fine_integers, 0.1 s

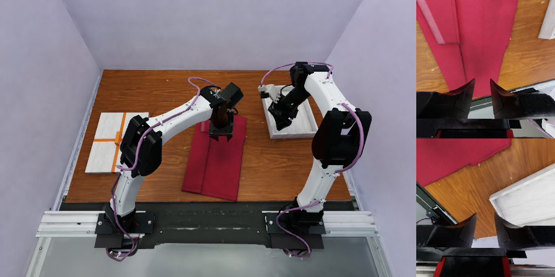R 360 -276 124, -1 35 -94, 87 -46 -18, 44. L 307 -49 100, 22 -21 -95, -13 -97 19, 37. Camera -118 20 844, 49 -1 -87, 0 -100 2
36048,-27583,12432,-24353,-14258,-2464,4394,30747,-4932,10020,29144,-1669,3431,3694

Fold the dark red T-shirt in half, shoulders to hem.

35232,-30109,11256,-23888,-15748,-1189,4382,30931,-8759,9601,28967,-1627,3888,3604
